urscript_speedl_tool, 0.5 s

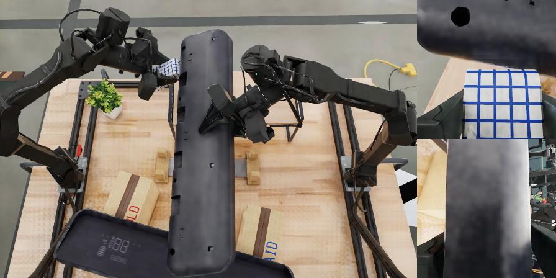R 0 646 302, -79 44 -42, -49 -87 0, 53. L -102 704 510, 85 53 8, 15 -9 -98, 54. Camera 1015, 0 91 41, 100 0 0

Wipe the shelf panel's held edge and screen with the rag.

speedl(in_tool([-0.002, -0.001, 0.001, 0.00, 0.00, -0.01]), a=5) # right
rq_move(129) # right
speedl(in_tool([0.015, -0.075, 0.008, 0.00, 0.00, 0.00]), a=5) # left
rq_move(129) # left
